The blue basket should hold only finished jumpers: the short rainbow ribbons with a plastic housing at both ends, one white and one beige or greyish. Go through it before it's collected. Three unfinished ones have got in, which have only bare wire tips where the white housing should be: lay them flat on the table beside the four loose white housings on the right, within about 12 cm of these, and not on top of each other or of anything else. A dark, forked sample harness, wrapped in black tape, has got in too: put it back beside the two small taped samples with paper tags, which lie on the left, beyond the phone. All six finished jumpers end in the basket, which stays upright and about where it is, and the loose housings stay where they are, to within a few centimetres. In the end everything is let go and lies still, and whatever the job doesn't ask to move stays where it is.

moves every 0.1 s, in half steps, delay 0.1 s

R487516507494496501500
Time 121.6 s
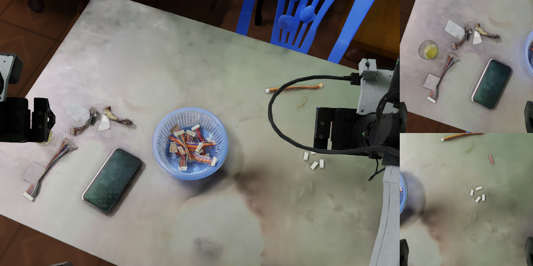C565 R563644313498588548600504496098 L428643320504588547600498495098

R474532513490492502500
R453546522486486503492
R442552528486484501492
R445544530490488500500
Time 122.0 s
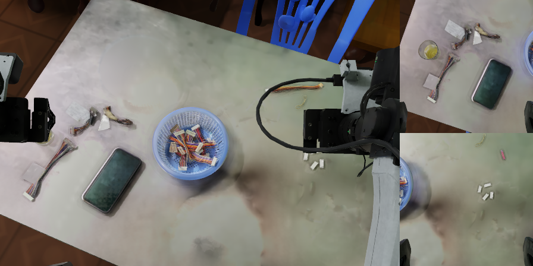C565 R557649315494591542600505504093 L428643320504588547600498495098

R447544529490490500493
R445544530490490500493
R439550533490488500500
R460536522494494499500
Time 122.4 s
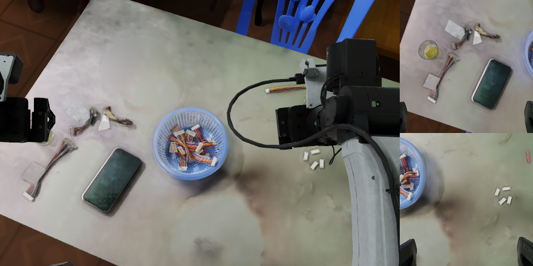C565 R547657320489593535599506515085 L428643320504588547600498495098

R461536520492496500492
R454536524492492500493
R439546533489488498500
R458536523492494500500
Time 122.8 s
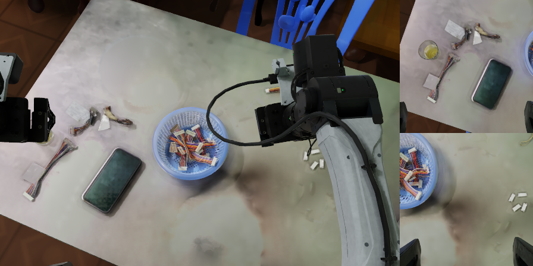C565 R538663323487595529597506523078 L428643320504588547600498495098

R457530527496494499493
R450524535498492498493
R435530542496486499500
R434532546496486499492
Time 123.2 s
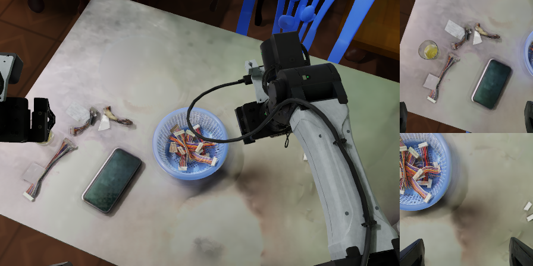C565 R530670326486597522595507530071 L428643320504588547600498495098

R434528546500486498492
R431528545500486498500
R452514534500492500500
R452518536500492500493
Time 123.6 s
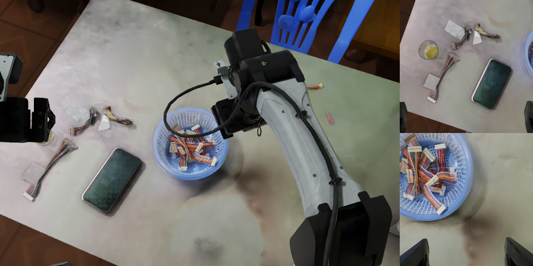C565 R519678331486598514591507540064 L428643320504588547600498495098

R445520540500488500493
R431530543498484498500
R449522531498488498500
R451522530498488498493
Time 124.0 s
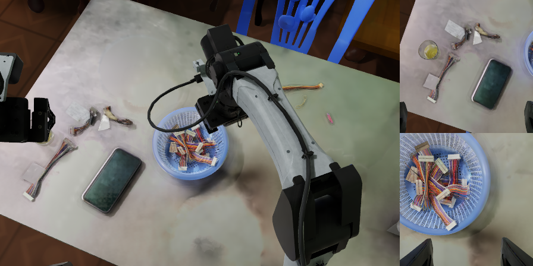C565 R511684335487599509589508546057 L428643320504588547600498495098

R444522534498486498493
R432534538496480499500
R450528524496484499500
R451530522495484497493
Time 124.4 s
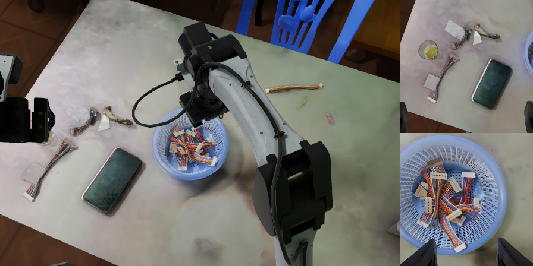C565 R503689340488599505585508552051 L428643320504588547600498495098

R444526528495484497493
R433534534495482497500
R441546522493480495500
R456544515493482497500
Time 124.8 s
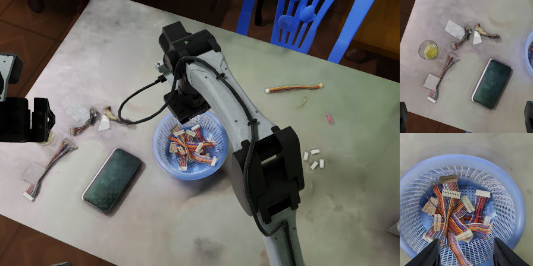C565 R494696344490600499580509559045 L428643320504588547600498495098

R466534511495486497500
R475518509498490500500
R482516504498492500500
R487516498498492498500
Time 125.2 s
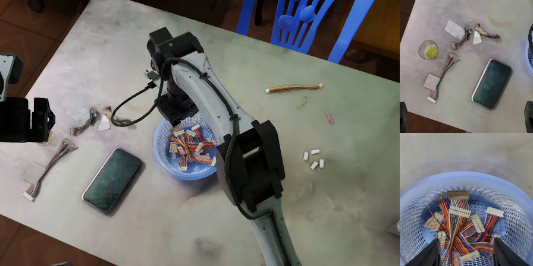C565 R490702345493600494577509564045 L428643320504588547600498495098

R489518498498492498500
R489520496498492498500
R489520496498494498500
R493522493495494497500
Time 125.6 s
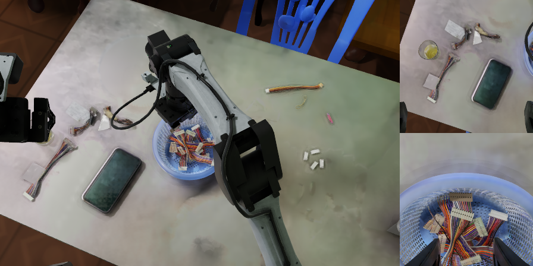C565 R490704344493600493575510566045 L428643320504588547600498495098

R494522493495496497500
R493522497496496499500
R493518497498496498500
R493516497
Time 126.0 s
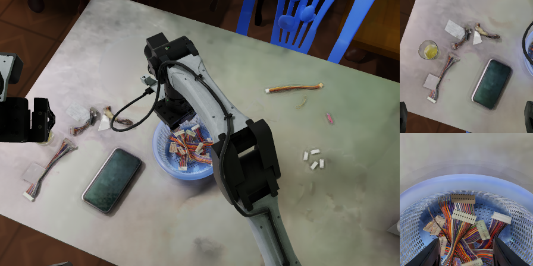C565 R489705344494599491574510567045 L428643320504588547600498495098

R493514497
R495514497
R495512497
R495512497
R495512497
R496510499
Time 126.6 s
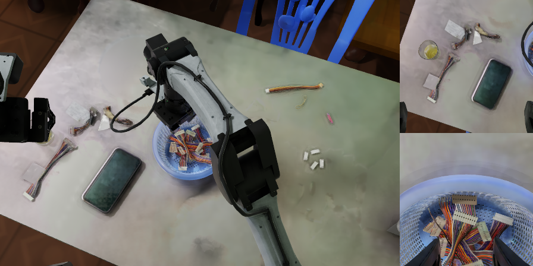C565 R489706343495599491573510567045 L428643320504588547600498495098

R498506500
hold
hold
hold
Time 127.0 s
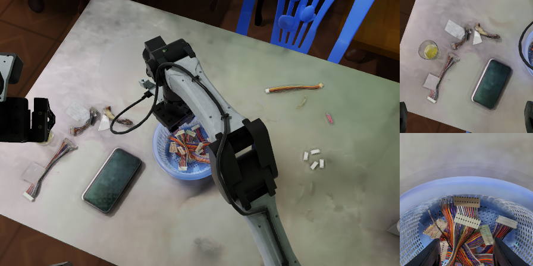C565 R489708343495599489573511568045 L428643320504588547600498495098

R498502500
R498508500
R498520498
R499530494
R502524491
R501516494
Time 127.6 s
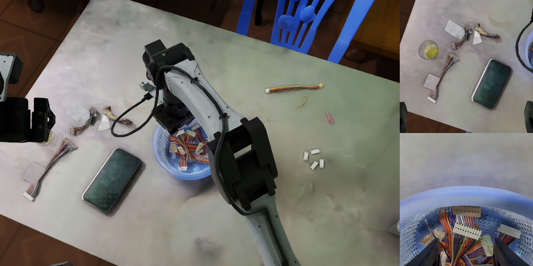C565 R488711343495599490573511568045 L428643320504588547600498495098

R500512498
R500512498
R497514496
R498514498
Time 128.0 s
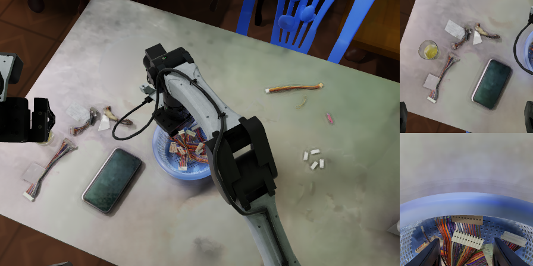C565 R488714343495599490573510568045 L428643320504588547600498495098

R500512498
R502514498
R501514496
R501514496
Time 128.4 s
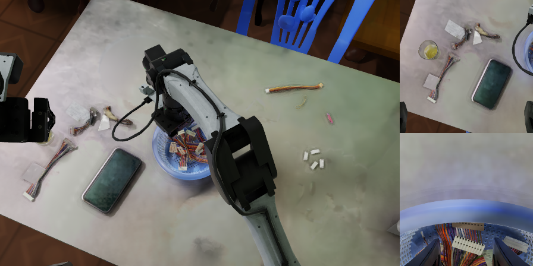C565 R488715343495599491572510568045 L428643320504588547600498495098

R501512496
R503512495
R501510496
R501510496
R501506496
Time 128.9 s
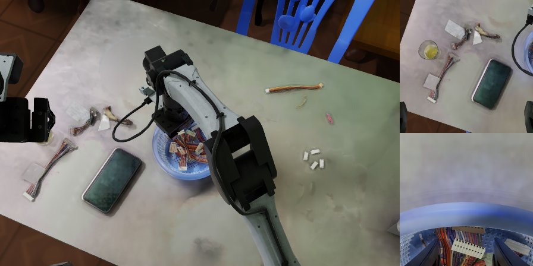C565 R488715343495599490572510568045 L428643320504588547600498495098

R502504498
hold
hold
hold
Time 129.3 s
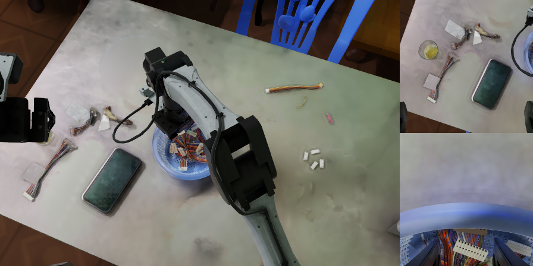C565 R488716343495599490572510568045 L428643320504588547600498495098

hold
R500500500500500500495
R500500500500500500495
R500500500500500500492
R500500500500500500492
R500500500500500500492
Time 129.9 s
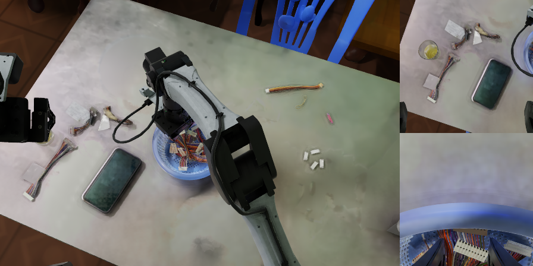C565 R488716343495599490572511568035 L428643320504588547600498495098

R500498502500500500492
R500500502500500500492
R500500502500500500492
R500498502500500500492
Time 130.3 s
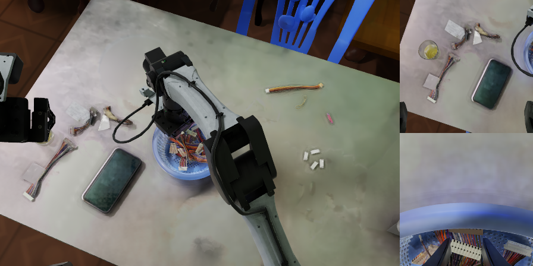C565 R488716343495599490572511568026 L428643320504588547600498495098

R500498502500500500495
R500498502500500500495
R495478507502500502506
R493456514507500503500
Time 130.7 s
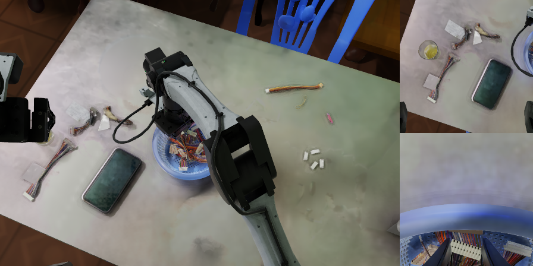C565 R488716343495599489572511568026 L428643320504588547600498495098

R493432514507500505500
R494418509507500505500
R496438509505500503500
R496464509505500503500
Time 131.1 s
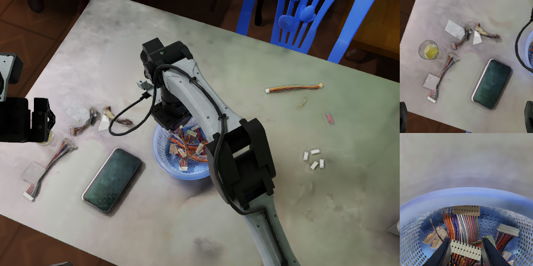C565 R487708344495599491572510568026 L428643320504588547600498495098

R497486507
R500496500
R500494500
R500490500
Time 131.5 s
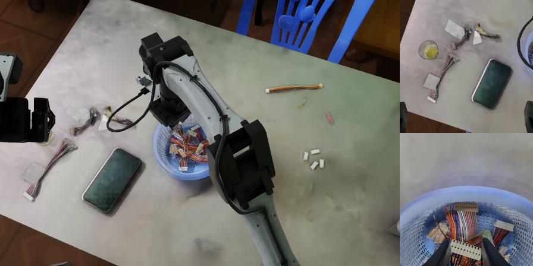C565 R487706344494599492572510568026 L428643320504588547600498495098

R500490502
R498490502
R498494502
hold
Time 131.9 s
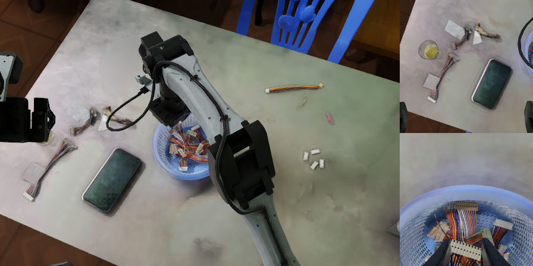C565 R487705345494600492572510569026 L428643320504588547600498495098

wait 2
R516500497502502500500
R530500496502504500500
R557492490504510499500
R577470497511514502500
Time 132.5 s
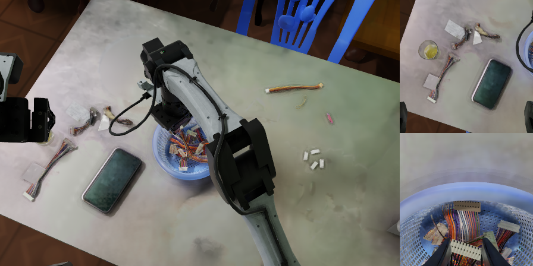C565 R489710342496599489573511568026 L428643320504588547600498495098

R586456501513514503500
R590458502515514503500
R589470496513514502500
R592478490510512500500
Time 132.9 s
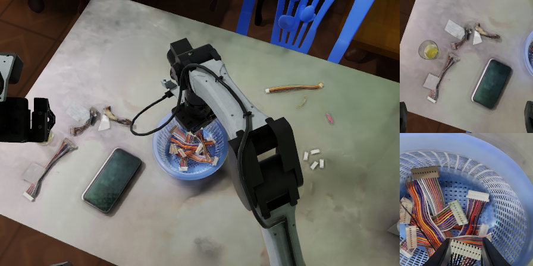C565 R501707342494600493579509561026 L428643320504588547600498495098

R564478495508508500500
R564476495510506500500
R571478496513508502500
R588478490510510500500
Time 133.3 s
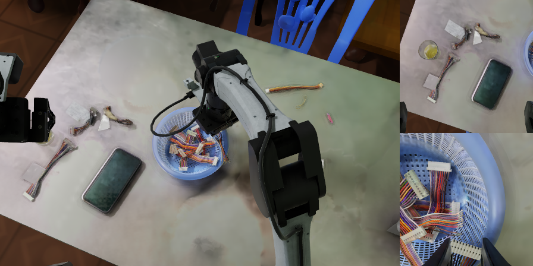C565 R513707340494600495583508556026 L428643320504588547600498495098

R569476496510508500500
R567478497510506500500
R572482494512506500500
R587482488510510500500
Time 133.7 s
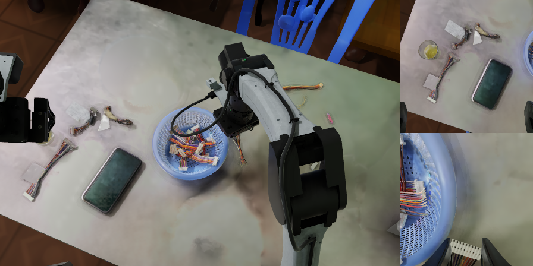C565 R524707339493600498586507550026 L428643320504588547600498495098

R568480494510506498500
R566480495510506498500
R570484494512506498500
R585484489510510498500
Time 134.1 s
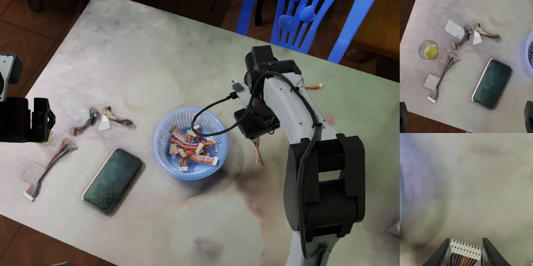C565 R535707339494600501590505544026 L428643320504588547600498495098

R568482492510506498500
R565482491510506498500
R569484490512506498500
R585484489512510498500
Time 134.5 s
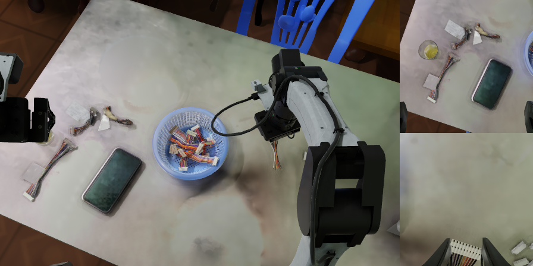C565 R547706337494600504592504538026 L428643320504588547600498495098

R565484491510506498500
R563484489507504496500
R569486490509506496500
R585486489511510496500
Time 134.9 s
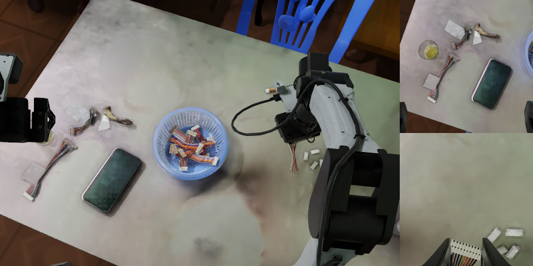C565 R558706336495600506595503532026 L428643320504588547600498495098

R565484489509506496500
R561484488507504496500
R569486488509506496500
R585486489511510496500
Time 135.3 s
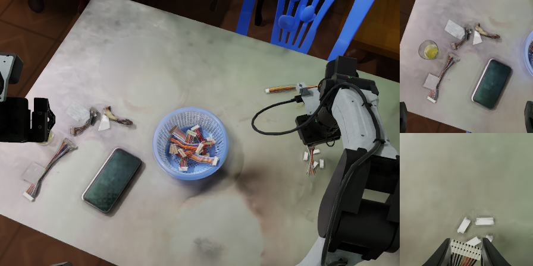C565 R569706335496600509597502525026 L428643320504588547600498495098

R561486490509506496500
R555498489507504496500
R559510490507504496500
R553512489505504497500
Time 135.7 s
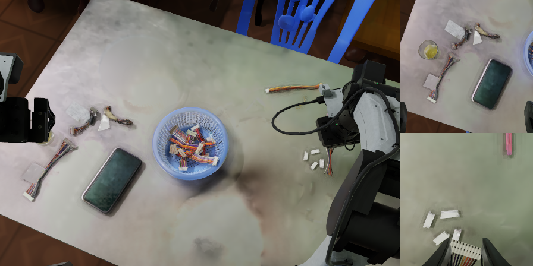C565 R580706335499599513598499519026 L428643320504588547600498495098

R540532486
R522546489
R518556486
R515552483495496503500
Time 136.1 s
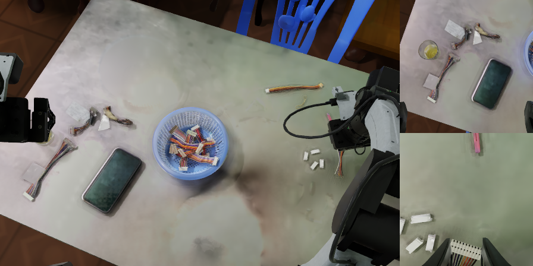C565 R587709335501599516599496516026 L428643320504588547600498495098

R509544486
R506538489
R502534489
R502534487
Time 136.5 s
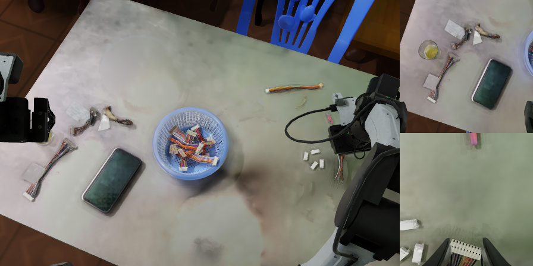C565 R589715334501599515598497517026 L428643320504588547600498495098

R502532487
R502528487
R500526488
R500526490
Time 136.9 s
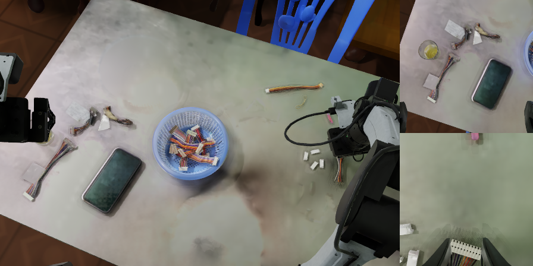C565 R589717334501599515598497517026 L428643320504588547600498495098

R500524490
R498520488
R498516488
R500514490
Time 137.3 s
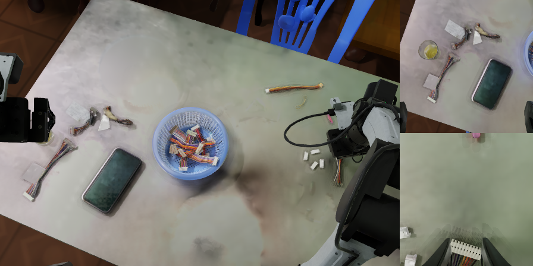C565 R589719334501599515598497517026 L428643320504588547600498495098

R500514490
R500514490
R498512492498500502515
R497508496500500502515
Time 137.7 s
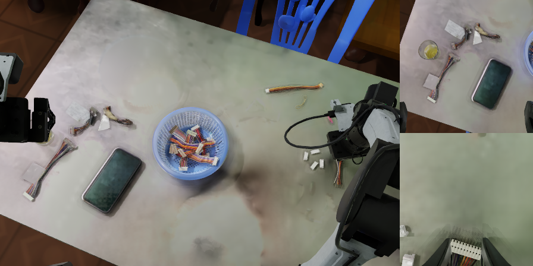C565 R590720333500599514598497517029 L428643320504588547600498495098

R498504498500500500509
hold
hold
hold
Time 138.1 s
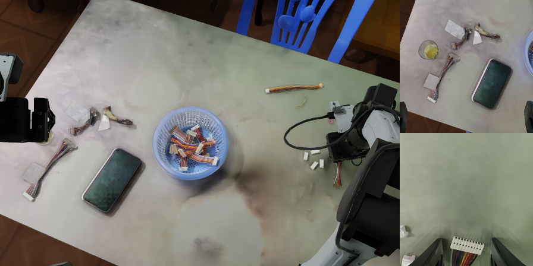C565 R589721332500599514598498518041 L428643320504588547600498495098

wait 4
R504460511505498497500
R508422521511494494500
R491386526513480493500
R474356534517466492500
R451376532515464495500
R426414527511464496500
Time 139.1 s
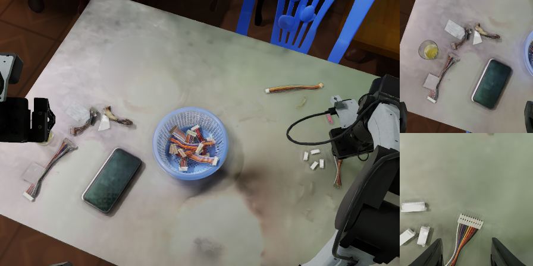C565 R587710332498599513597498526041 L428643320504588547600498495098

R411450514504468499500
R410460510502474502500
R411460506502476502500
R409458506502478502500
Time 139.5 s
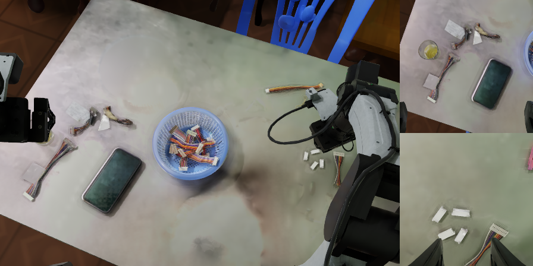C565 R574705334496599511591499542041 L428643320504588547600498495098

R434462505504484501500
R435462509506486501500
R429460510504486501500
R413458514504484501500
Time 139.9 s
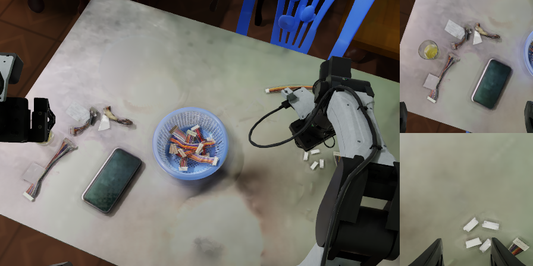C565 R562704334494600508585501553041 L428643320504588547600498495098

R434456517508490500500
R437458521508492500500
R429464514502490502500
R413466516500486502500
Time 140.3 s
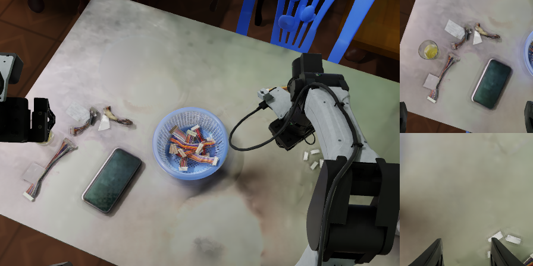C565 R551702334493600505579503561041 L428643320504588547600498495098

R434474515502490502500
R433480514500490500500
R426480509498488500500
R413476512498484500500
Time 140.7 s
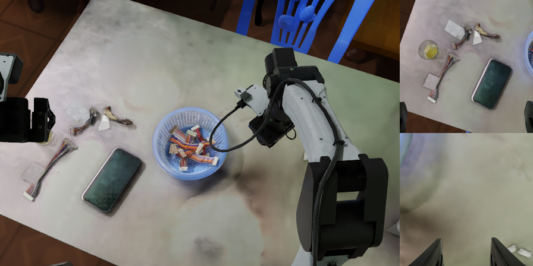C565 R539700334492600503573504568041 L428643320504588547600498495098

R433478512500490500500
R435478511500490502500
R426478509498490500500
R410476510498486500500
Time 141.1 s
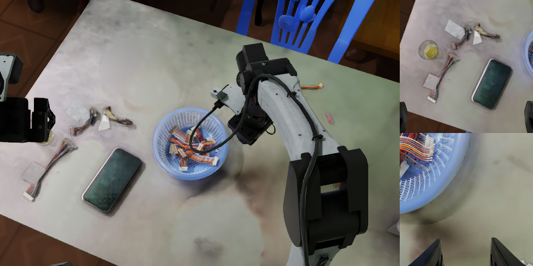C565 R528699335493600499567506574041 L428643320504588547600498495098

R428478508500490502500
R432480508500490502500
R426480507498488500500
R412480508498486500500
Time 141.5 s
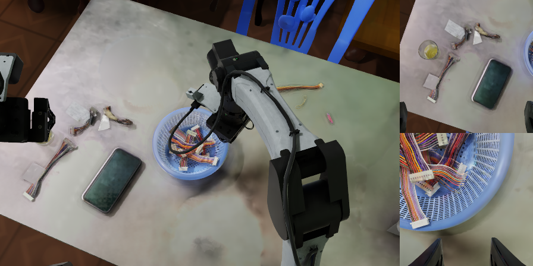C565 R516698335493600496559507580041 L428643320504588547600498495098

R414496501498482500500
R430506498498484500500
R453506497498490500500
R471510496498492500500
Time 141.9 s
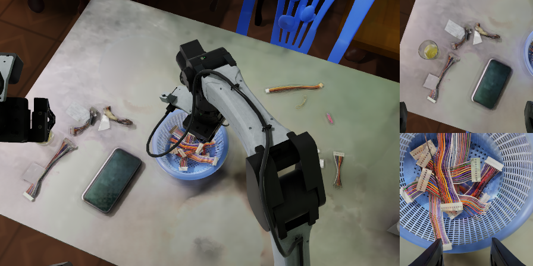C565 R505699335495600493551509586041 L428643320504588547600498495098

R482510493500494502500
R486512493500494502500
R489518488498492500500
R489514488498492500500
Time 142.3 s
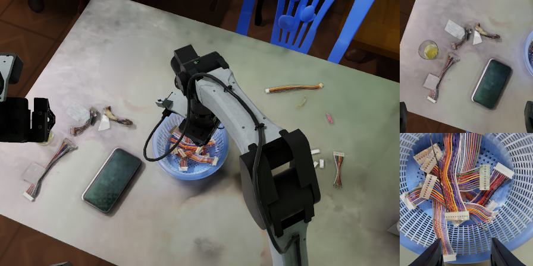C565 R503702334496600492549509587041 L428643320504588547600498495098

R490510490498492500500
R490510492498494500500
R490514492500494502500
R490516492498494500500
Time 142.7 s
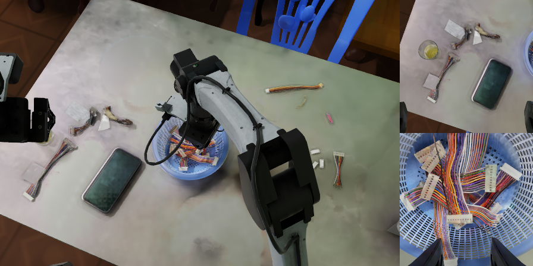C565 R503705333496600491547510587041 L428643320504588547600498495098

R492508491498494500500
R491500494
R491502494
R491500496
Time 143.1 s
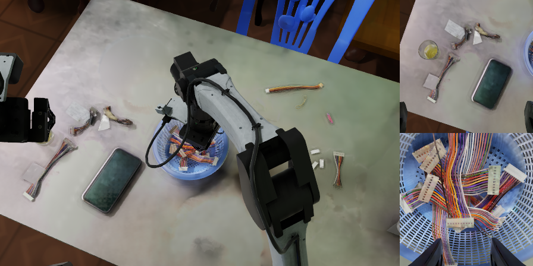C565 R503706332496599491546510588041 L428643320504588547600498495098

R491498496
R491498498
R493498497
hold
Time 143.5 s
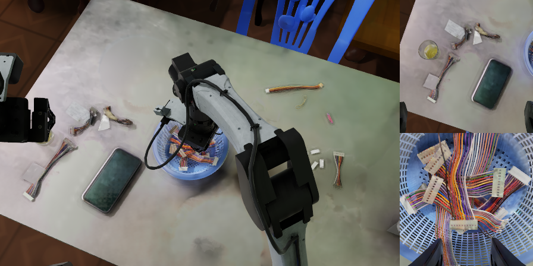C565 R502706332496599490545510589041 L428643320504588547600498495098

hold
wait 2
R500506498
R499514494
R498522492
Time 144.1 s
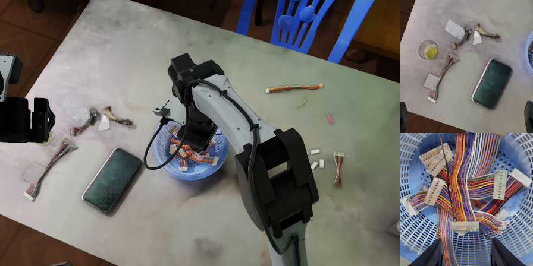C565 R502707332496599491545510589041 L428643320504588547600498495098

R500522490
R501518494
R501516496
R500516498
